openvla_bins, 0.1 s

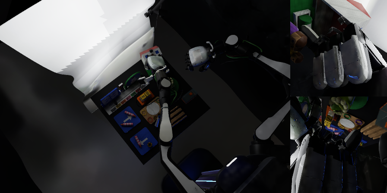R 270 -140 1322, -3 81 58, 100 5 -2, 25, tips 40 96 67, 43 46 72, 23 74 5, 38 72 -9, 49 71 -26. L 49 -148 1450, 23 11 97, -21 -96 16, 17, tips 34 -94 73, 35 -49 74, 17 -76 7, 31 -76 -4, 42 -79 -24. Camera 1392, 0 -28 -96

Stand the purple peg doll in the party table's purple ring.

128 128 128 128 128 128 77 128 128 128 128 128 128 128 128 128 128 128 128 128 128 128 132 134 124 128 134 143 0 128 128 128 128 128 128 128 128 128 128 128 128 128 128 128
